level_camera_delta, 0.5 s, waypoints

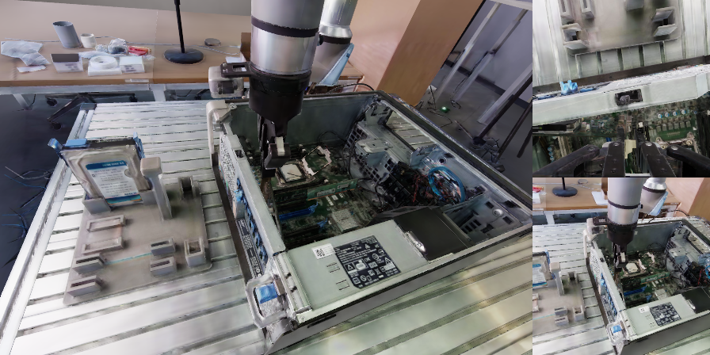R 36 277 292, 3 100 -3, -17 3 99, 13. Camera 416, 9 72 69, 99 -12 0

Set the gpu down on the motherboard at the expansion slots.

R501510498500502500487
